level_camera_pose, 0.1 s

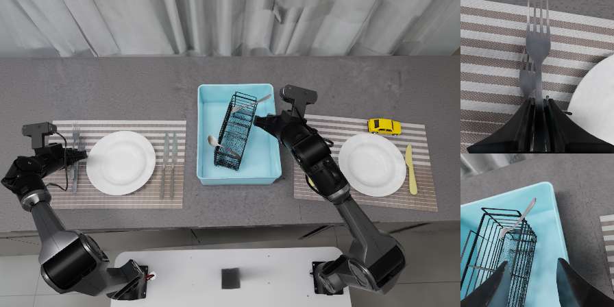R 137 727 384, -11 71 69, 97 24 -9, 37. L -452 885 348, 4 83 56, 99 -11 10, 6. Camera 958, 2 93 37, 100 -2 0
R534682346489571569597524491037 L387721337504583556599489510006

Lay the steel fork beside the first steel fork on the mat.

R533685354479567571591540488041 L382721334505581559600491503000
